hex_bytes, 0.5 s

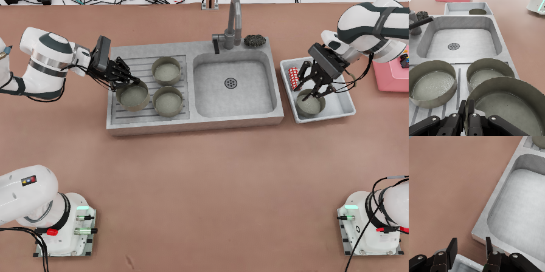R 330 843 485, -49 81 -30, -54 -1 84, 43. L -257 863 552, 78 63 -1, 0 -2 -100, 8. Camera 1037, -1 93 36, 100 1 0

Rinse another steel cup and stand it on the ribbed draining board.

50568D6B29447DD66083E5EF80890380F800801FF9
